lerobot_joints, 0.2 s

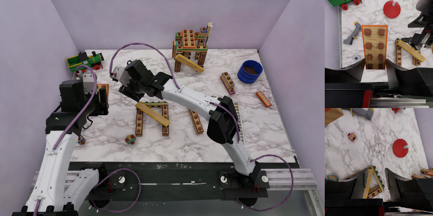R joints 54 131 124 -35 1 -19, 368 175 146, 44 58 -68, 89 -39 24, 55. L joints -1 52 53 -42 2 0, 264 303 202, 76 -3 -65, -3 -100 2, 63. Camera -107 49 848, 48 -1 -88, -1 -100 0
{"right_j1.pos": 53.9, "right_j2.pos": 131.4, "right_j3.pos": 124.1, "right_j4.pos": -34.8, "right_j5.pos": 0.9, "right_j6.pos": -18.9, "right_grip.pos": 63, "left_j1.pos": -0.7, "left_j2.pos": 51.8, "left_j3.pos": 53.1, "left_j4.pos": -41.6, "left_j5.pos": 1.6, "left_j6.pos": 0.4, "left_grip.pos": 73}

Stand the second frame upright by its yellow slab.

{"right_j1.pos": 53.2, "right_j2.pos": 140.0, "right_j3.pos": 137.9, "right_j4.pos": -56.1, "right_j5.pos": 0.3, "right_j6.pos": -10.4, "right_grip.pos": 62, "left_j1.pos": -0.6, "left_j2.pos": 52.0, "left_j3.pos": 52.8, "left_j4.pos": -40.4, "left_j5.pos": -0.2, "left_j6.pos": 0.1, "left_grip.pos": 25}
